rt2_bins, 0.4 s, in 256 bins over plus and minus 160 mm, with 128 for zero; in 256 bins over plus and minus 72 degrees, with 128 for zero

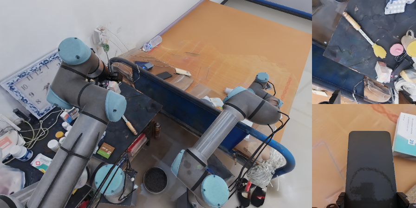R 750 -718 81, 8 -33 -94, -97 -23 0, 77. L 373 281 606, 46 0 -89, -1 100 -1, 88. Camera -120 29 1177, 56 4 -83, 10 -99 2

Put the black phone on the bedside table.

0 128 128 128 128 128 128 146 128 128 128 128 128 128 0
